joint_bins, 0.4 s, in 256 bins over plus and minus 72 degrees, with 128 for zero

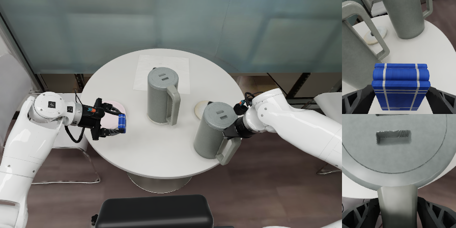R joints 37 -17 -46 -112 121 55 -27, 422 -295 213, 32 10 -94, 30 -95 0, 34. L joints 60 -53 -72 -86 1 5 -78, 490 117 202, 22 -77 -60, -94 0 -34, 51. Camera 7 4 870, 62 -9 -78, -6 -100 7

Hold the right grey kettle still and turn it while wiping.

134 116 120 118 169 90 90 0 126 133 135 128 122 128 133 38
